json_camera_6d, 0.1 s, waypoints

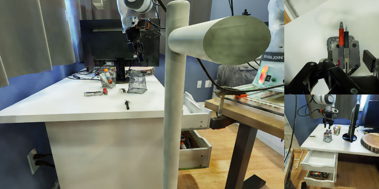R -14 -188 825, 24 95 20, -40 28 -87, 58. Camera 250, 0 -95 -31
{"arm": {"position": [-0.014, -0.188, 0.825], "rotation": [0.887, -0.126, -0.444, -0.397, 0.281, -0.873], "gripper": 0.058}}

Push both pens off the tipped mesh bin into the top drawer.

{"arm": {"position": [-0.018, -0.162, 0.834], "rotation": [0.886, -0.116, -0.449, -0.407, 0.272, -0.872], "gripper": 0.045}}
